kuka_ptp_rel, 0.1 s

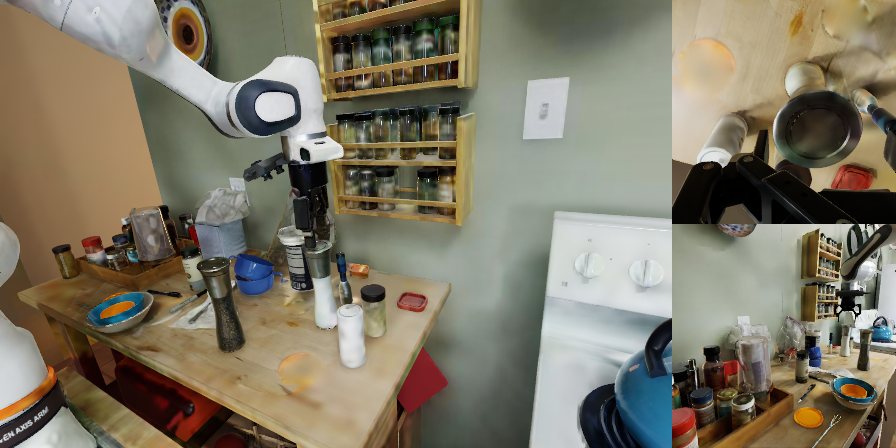R joints -31 -1 9 -128 0 127 48, 487 -189 208, 0 0 -100, 94 33 0, 84. Camera -53 -612 467, 78 54 -32, 54 -84 -9

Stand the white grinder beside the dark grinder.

PTP_REL {A1 0.00, A2 0.27, A3 0.00, A4 -0.04, A5 -0.05, A6 0.31, A7 0.02}
GRIP(84.4)
